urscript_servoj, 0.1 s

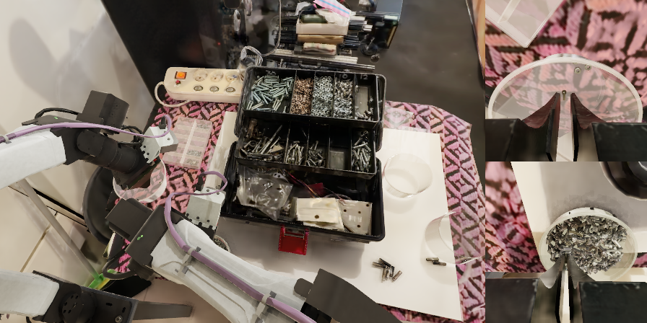R joints 71 121 94 -56 12 77, 140 93 43, 24 5 -97, -10 -99 -7, 4. L joints -6 91 54 -39 13 41, 288 266 43, 21 -25 -94, -74 -67 1, 12. Camera 80 -86 646, 43 19 -88, 21 -97 -11
servoj([1.2437, 2.1178, 1.6475, -0.9720, 0.2147, 1.3363]) # right
rq_move(244) # right
servoj([-0.0991, 1.5924, 0.9465, -0.6796, 0.2308, 0.7147]) # left
rq_move(221) # left

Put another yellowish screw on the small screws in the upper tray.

servoj([1.2414, 2.0490, 1.6243, -0.9582, 0.2103, 1.3346]) # right
rq_move(255) # right
servoj([-0.0988, 1.5569, 1.0077, -0.7789, 0.2309, 0.7162]) # left
rq_move(224) # left
